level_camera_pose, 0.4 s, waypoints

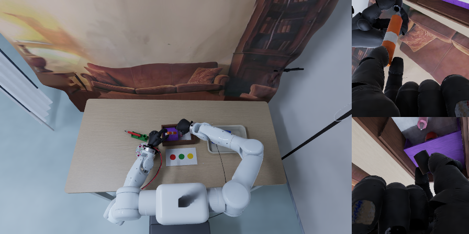R 34 1286 616, -38 89 -24, 54 0 -84, 14, tips 13 -135 186, 8 -160 187, -5 -135 119, 4 -134 105, 26 -135 103. L -55 1202 566, 96 2 27, -26 -23 94, 11, tips 22 138 188, 23 161 180, -2 143 106, 14 142 90, 39 133 86. Camera 1410, 0 87 50, 100 0 0
R508821404462589476554500416014t500500500i500500500m500500500r500500500l500500500 L486801392596502527474477594011t500500500i500500500m500500500r500500500l500500500

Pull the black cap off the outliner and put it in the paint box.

R513824406472595483530492405000 L482806396597495525475505597002
